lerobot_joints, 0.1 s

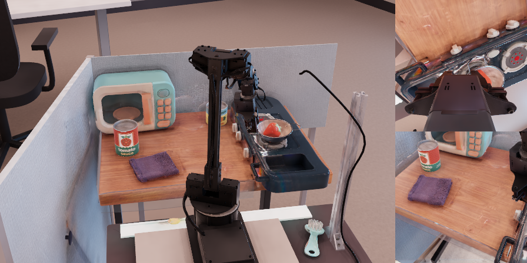R joints -26 2 26 -7 48 -91, 272 -151 114, 16 -18 -97, 92 -34 22, 27. Camera -747 144 696, 86 -13 -50, -15 -99 0
{"j1.pos": -25.9, "j2.pos": 2.5, "j3.pos": 25.6, "j4.pos": -7.4, "j5.pos": 47.6, "j6.pos": -91.5, "grip.pos": 52}

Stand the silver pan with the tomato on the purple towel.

{"j1.pos": -33.9, "j2.pos": 0.8, "j3.pos": 31.6, "j4.pos": -2.7, "j5.pos": 34.6, "j6.pos": -90.2, "grip.pos": 50}
